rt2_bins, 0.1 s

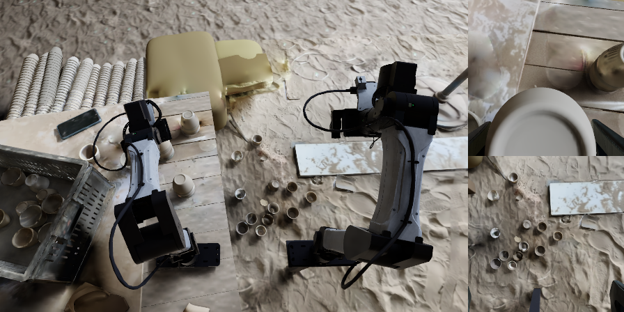R 274 -253 307, 47 0 -88, 0 -100 0, 98. L 370 327 159, 62 20 -76, 30 -95 -1, 69. Camera -115 50 892, 47 1 -88, -1 -100 -2

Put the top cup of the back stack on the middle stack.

0 128 128 128 128 128 128 0 122 125 128 128 127 127 81
